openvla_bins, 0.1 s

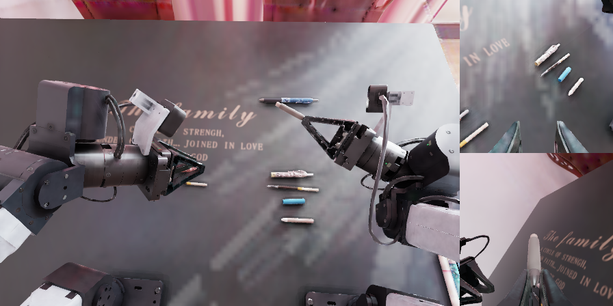R 139 -52 443, -82 -50 28, 40 -15 90, 9. L -63 20 435, 76 2 65, 60 38 -71, 26. Camera 557, -3 -42 -91

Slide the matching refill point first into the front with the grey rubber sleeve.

128 128 128 128 129 128 0 127 128 132 132 122 140 69
